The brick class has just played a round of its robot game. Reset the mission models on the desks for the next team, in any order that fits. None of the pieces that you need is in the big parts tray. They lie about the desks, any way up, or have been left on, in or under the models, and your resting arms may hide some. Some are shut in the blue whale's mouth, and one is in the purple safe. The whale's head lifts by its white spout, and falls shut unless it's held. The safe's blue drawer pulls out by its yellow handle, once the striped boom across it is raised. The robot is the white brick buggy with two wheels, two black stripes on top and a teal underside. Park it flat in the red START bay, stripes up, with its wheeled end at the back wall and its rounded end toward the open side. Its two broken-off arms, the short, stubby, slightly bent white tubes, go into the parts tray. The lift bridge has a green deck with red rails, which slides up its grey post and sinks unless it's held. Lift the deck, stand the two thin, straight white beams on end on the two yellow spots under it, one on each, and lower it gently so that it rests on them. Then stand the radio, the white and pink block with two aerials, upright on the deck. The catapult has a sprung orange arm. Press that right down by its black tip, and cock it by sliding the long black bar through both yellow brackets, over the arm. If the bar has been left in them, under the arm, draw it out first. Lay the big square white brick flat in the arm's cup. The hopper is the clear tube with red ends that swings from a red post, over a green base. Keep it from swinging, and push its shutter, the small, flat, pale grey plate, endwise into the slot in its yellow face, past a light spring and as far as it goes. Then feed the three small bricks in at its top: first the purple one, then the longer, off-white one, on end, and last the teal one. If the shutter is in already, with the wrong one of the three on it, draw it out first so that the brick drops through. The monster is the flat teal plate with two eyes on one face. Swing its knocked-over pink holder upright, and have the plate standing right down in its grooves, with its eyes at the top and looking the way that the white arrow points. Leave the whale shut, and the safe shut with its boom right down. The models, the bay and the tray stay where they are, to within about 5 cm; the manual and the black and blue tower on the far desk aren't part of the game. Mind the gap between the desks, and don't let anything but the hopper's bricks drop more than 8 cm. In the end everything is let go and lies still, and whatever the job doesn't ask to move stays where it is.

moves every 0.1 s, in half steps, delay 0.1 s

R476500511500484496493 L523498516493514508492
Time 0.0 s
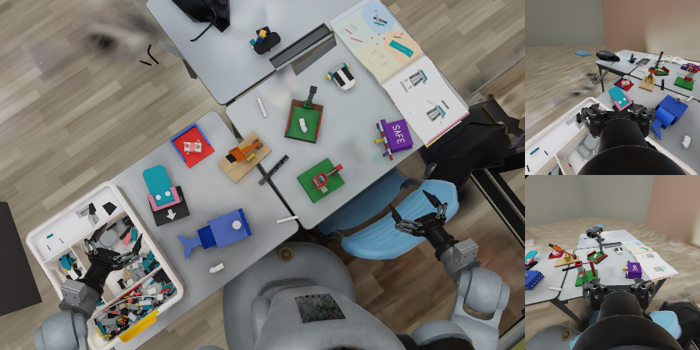C582 R599750273470557577593500537101e601719130 L407752250520559578596502474101e427682113

R455500521498468492493 L545496532486526513492
R444500528498462490488e619490553 L559490543485534516486
R446500527498462490492e619486562 L558494540485534516490
R445502523498462490489 L557494538485532516486
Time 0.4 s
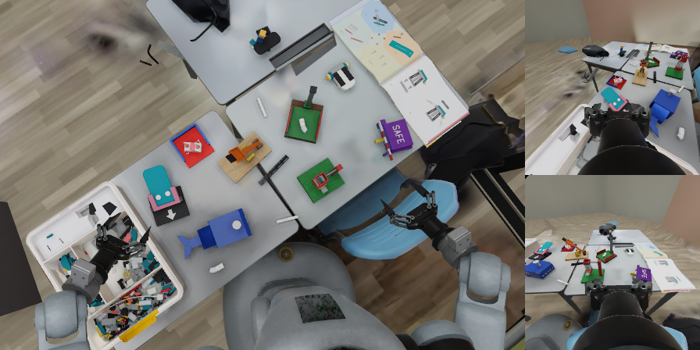C582 R590750277457560568583495556091e617718137 L416751256527568568590507456089e417678121

R445502525498462490492 L557494538483532516491
R446502527498462490489 L557494538483532516487
R446500527499462489493 L555492539485532516491
R446500527499462489490e585472608 L555494539485534516486
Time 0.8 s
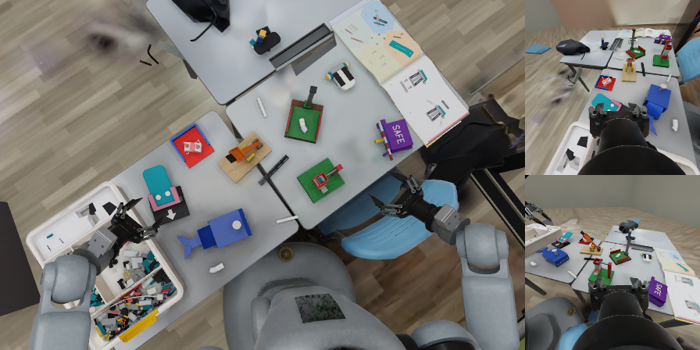C582 R580751281446564555566492575081e634717152 L426750263532578554578510438076e404673134

R446500527498462490493e582462616 L555494539485534516490
R451504527498462490490 L551496540485532516486
R448502526498462490493 L550494541485530516491
R449500528499462489490 L550492541483530516487
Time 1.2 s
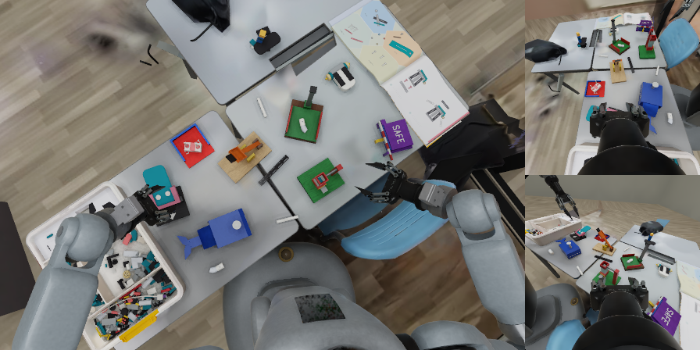C582 R567751287437569535539489591068e650710179 L439750272534588533557509418058e393666160

R449498528499462489493 L550492541483532516491
R450502530499462489491e503484626 L548494542486532517487
R449502532499462489494e485494626 L546494543486530517491
R451504531499464489491 L548494542485530516486
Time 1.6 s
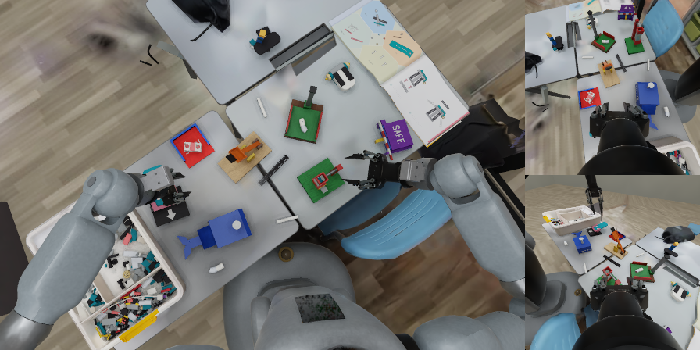C582 R557751291435573518514488598059e654707202 L449749278529594517538505408045e390659185

R446504531498464492494 L547492545485532516490
R446512531498462490492 L547494545485532516486
R447516533498462490494e451488613 L547494545485530516491
R446522531498464492493e448478607 L547494545486530517487
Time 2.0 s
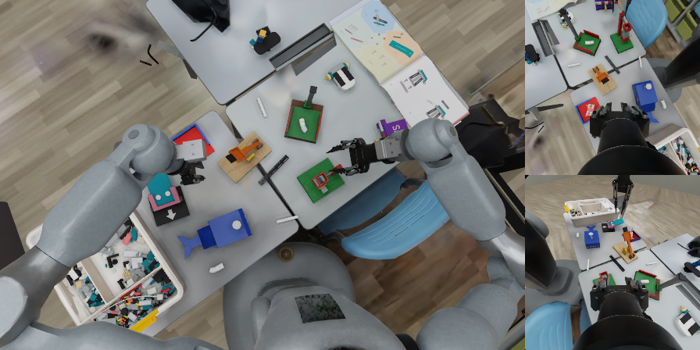C582 R545754296439579497482490598049e643710228 L461747287519598497512495401027e399649216

R453530532499464489495 L545494545486530517491
R451540527497464488494 L544494544485530516487e598446609
R452542529498466490500 L542496544485528516491e607446598
R472530520499480494500e462470557 L521496532492516512495
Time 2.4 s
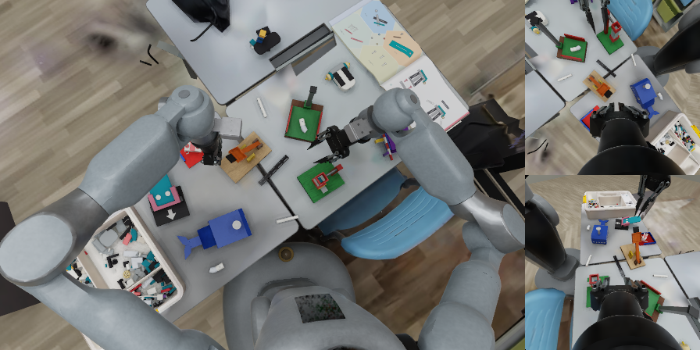C582 R536759301446583482458492590042e631708245 L471746293508598484492485401014e413642238

R478536519499482494500e465468549 L521496526493514510491
R477550522498476492500 L527496525490518511492
R465552516497476493500 L536498530492520510500e593472554
R476546515498484492500 L514500520495508504500e563468526
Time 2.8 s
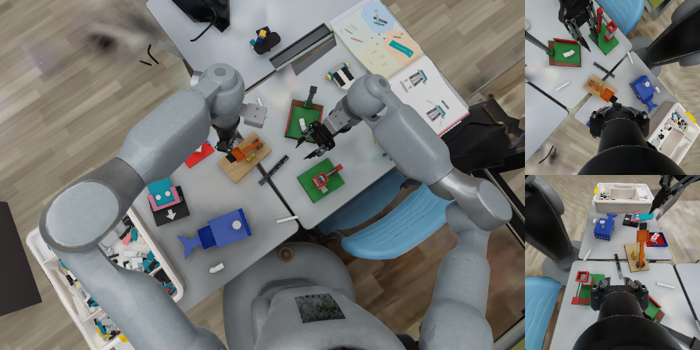C582 R528769305455585471440495580040e619704258 L479745299496597476478475406000e430637251

R486538513499488494500e463474535 L495498513
R489530509498490496500e472470530 L492500506
R494526511500492496500
R493520508501492497500 Le518478501
